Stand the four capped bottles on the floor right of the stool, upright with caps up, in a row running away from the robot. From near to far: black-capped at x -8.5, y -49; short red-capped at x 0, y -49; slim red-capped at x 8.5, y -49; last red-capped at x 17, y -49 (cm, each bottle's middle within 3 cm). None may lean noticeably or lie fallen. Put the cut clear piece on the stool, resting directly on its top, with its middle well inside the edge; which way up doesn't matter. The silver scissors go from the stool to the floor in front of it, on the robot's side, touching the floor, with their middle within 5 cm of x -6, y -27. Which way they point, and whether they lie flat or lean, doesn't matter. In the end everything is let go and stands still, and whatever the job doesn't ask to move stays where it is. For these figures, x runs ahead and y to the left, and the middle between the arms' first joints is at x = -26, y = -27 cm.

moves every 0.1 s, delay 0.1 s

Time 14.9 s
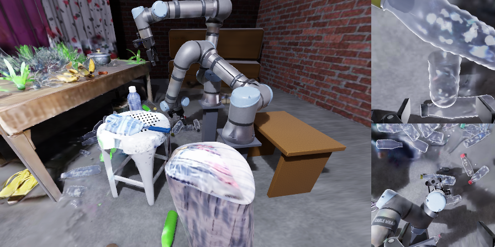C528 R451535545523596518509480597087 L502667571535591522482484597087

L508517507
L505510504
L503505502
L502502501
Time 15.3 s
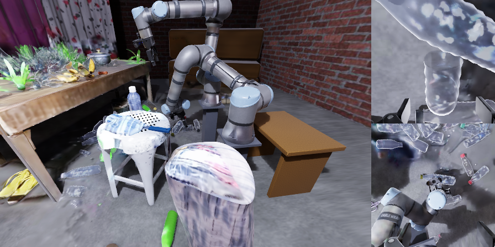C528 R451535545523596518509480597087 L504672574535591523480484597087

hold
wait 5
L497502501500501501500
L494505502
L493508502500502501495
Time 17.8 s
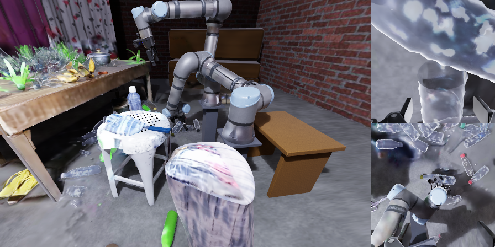C528 R451535545523596518509480597087 L505682577535591521482484597082

L505513503
L504510502500500500485
L503507502500500500485
L501504501501500500460
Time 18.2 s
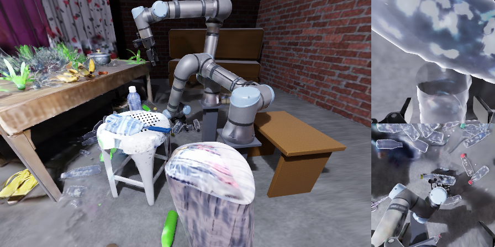C528 R451535545523596518509480597087 L506685577535591521482484597082

L500501501501500500460
L499500501500500500460
L499499500500500500460
L499499500500500500460
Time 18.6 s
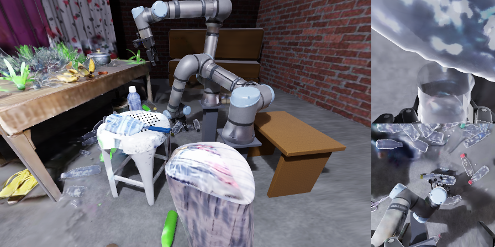C528 R451535545523596518509480597087 L506685578535591522482484597059

L499500500500500500460
L499500500500500500460
hold
hold
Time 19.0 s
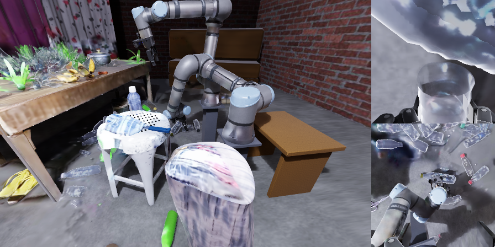C528 R451535545523596518509480597087 L506685578535591522482484597059

hold
L500491499
L500481499
L499462497
L498445495500501501490
L493429482499504505490
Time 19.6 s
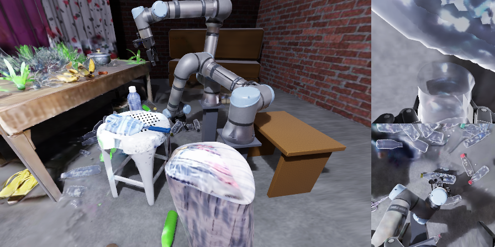C528 R451535545523596518509480597087 L506680577535591522482484597059

L490417469499507509490
L484411453498511513490
L480409440498513516490
L477411430499515519490
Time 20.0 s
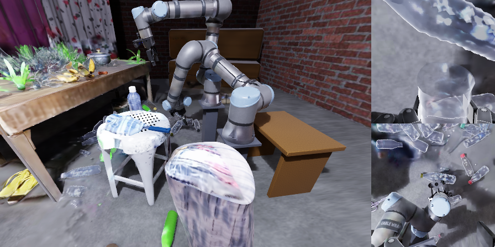C528 R451535545523596518509480597087 L503663571530593519488484598059

L476412424499517521490
L474414421500518522490
L474416419501518523490
L473418417502518523490
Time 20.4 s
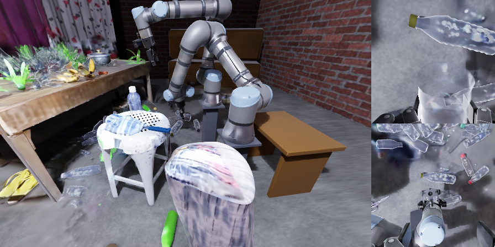C528 R451535545523596518509480597087 L497640552515598515507484598059

L473419415502518523490
L473421414503518523490
L472422414504519524490
L472423413505519524490
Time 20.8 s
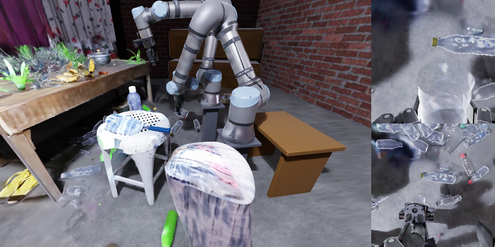C528 R451535545523596518509480597087 L491623534500599516523484596059

L472424413506519524490
L473425414507518524490
L473426414507518523490
L474427416508517523490
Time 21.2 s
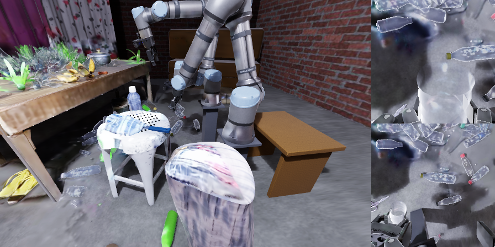C528 R451535545523596518509480597087 L482602511482596524542485589059

L474429417509517523490
L474431418510517522490
L475433420510516522490
L476437421511515522490
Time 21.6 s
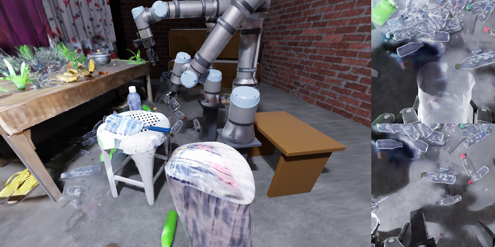C528 R451535545523596518509480597087 L476587494471590533555487582059

L477439422511515522490
L478443423512514522490
L479446424513513522490
L478449424515511523490
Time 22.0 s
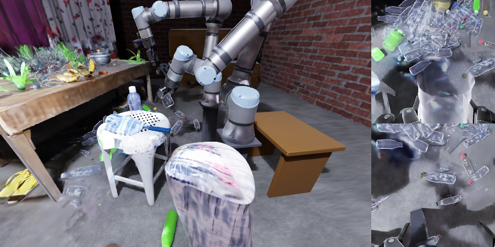C528 R451535545523596518509480597087 L470571472461579548569491572059

L477450423516510524490
L475454422518509525490
L473457421520507526490
L472467427520505525490
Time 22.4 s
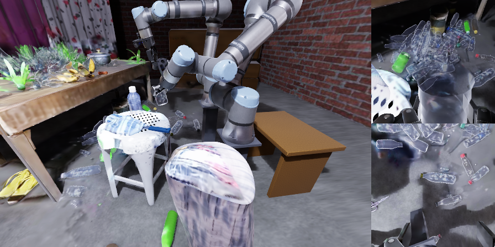C528 R451535545523596518509480597087 L465561457454565560576494565059

L474478434519503523490
L478497447515502518490
L483513459512501514490
L488524473508500509490
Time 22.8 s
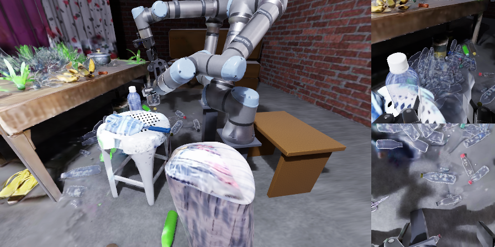C528 R451535545523596518509480597087 L459556441447546571579498561059

L493530484505500506490
L496524491503500503490
L499517496
L500510498
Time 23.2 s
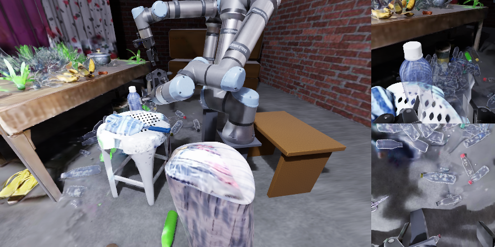C528 R451535545523596518509480597087 L456562436444538574580500561059

L500505500
L500503500
hold
hold
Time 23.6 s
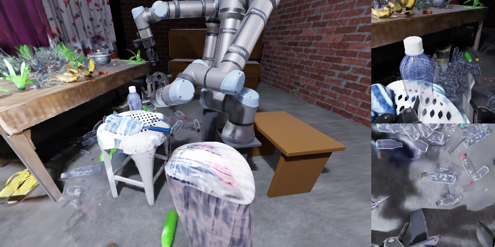C528 R451535545523596518509480597087 L456563435444538574580500560059

hold
hold
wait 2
R505509503500503501493 L500504500
R510517506501506501493 L500509500
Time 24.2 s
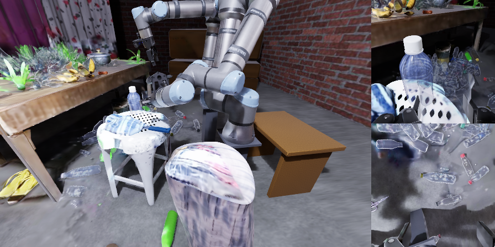C528 R451535545523596518509480597087 L456564435444538574580500560059

R520535513502512502493 L500513500
R528549519503516502490 L500516500
R538566526504522502500 L500515500
R545578531504526502500 L500513500
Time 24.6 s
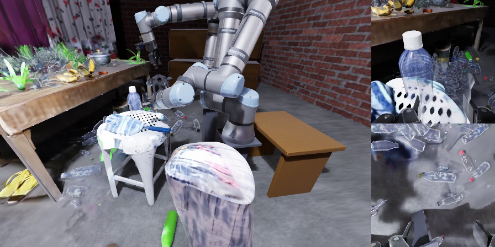C528 R456544549524596517519478596080 L456567435444538574580500560059

R550587534505529502500 L500510500
R554592536506530502500 L500508500
R555594537506531502500 L500505500500500500516
R556596538507532501500 L500503500500500500516
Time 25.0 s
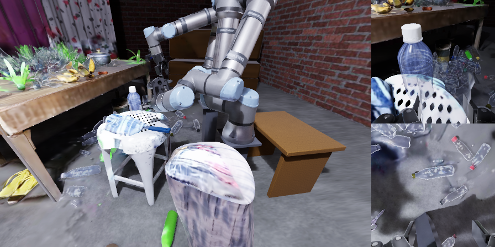C528 R466562556526595515539475589077 L456569435444538574580500560059

R556596538507532501500 L500502500500500500516
R557596538507532500500 L500501500500500500516
R557596538507532499500 L506497493500500500515
R558596538507532499500 L511493486
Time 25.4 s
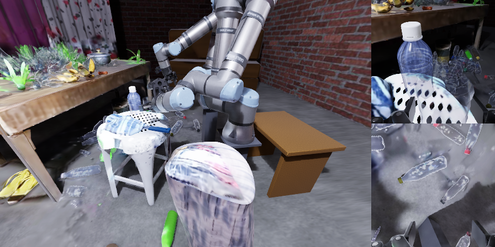C528 R479585565529595514561471574077 L456569435444538574580500560075

R558596538506532498500 L522485471500500500513
R558596537506532498500 L531478458500500500513
R558597536506531497500 L545474443498499499513
R558597535506530497500 L555471433497499497513
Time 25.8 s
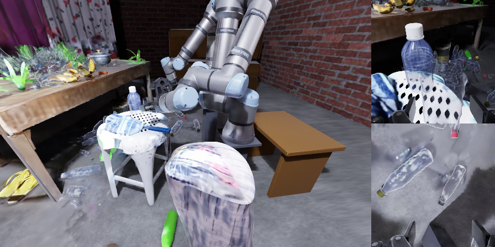C528 R494612575533594510579466551077 L462566428444538573579500561085

R559597534506529497500 L565477426495498493500
R559598533506529498500 L571483422494497489500
R559598530506527498500 L569490426493496486500
R559599528506526499500 L566495431493496484500
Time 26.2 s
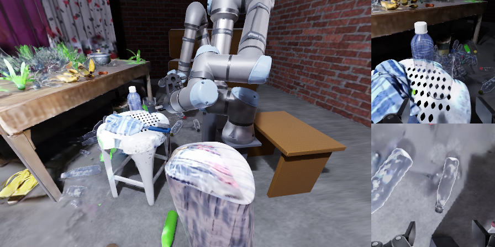C528 R505632582537593506587463531077 L475562412445544571578498562087

R555593522505521500500 L557499441494496485500
R551587518505517500500 L548500450495497487500
R542574512504512500500 L534501465497498490500
R534563508503508500500 L522500478498498494500
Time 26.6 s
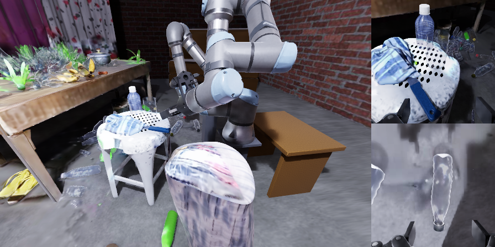C528 R519657589538592503592462511077 L490562396449555566575492565087

R527551505502505500500 L512500488499499496500
R521542503501503500500 L506499494
R514529502 L503499497
R509518501 L502499498
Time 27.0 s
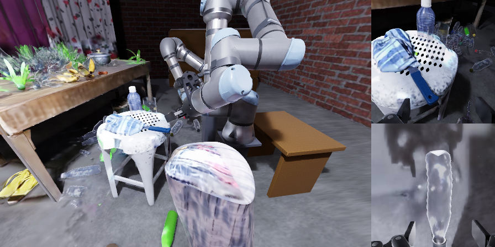C528 R526669590538592503592461507077 L492562393450557565575490566087

R505510501
R502505500
R501502500
hold
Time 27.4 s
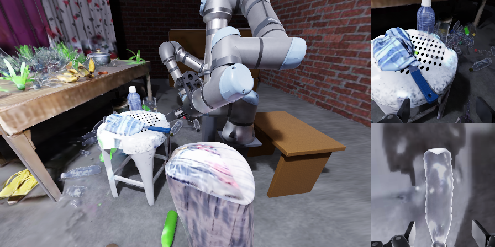C528 R527671590538592503592461507077 L493562392450557565575489566087

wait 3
R501503500
R502506499
R503508499500500500492
R504509499500500500492
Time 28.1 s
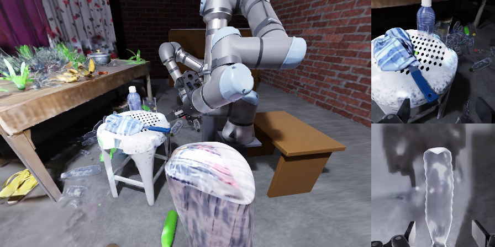C528 R527672590538592503592461507077 L493561392450557565574489566087

R504509499500500500492
R504509499
R504509499
R504509499
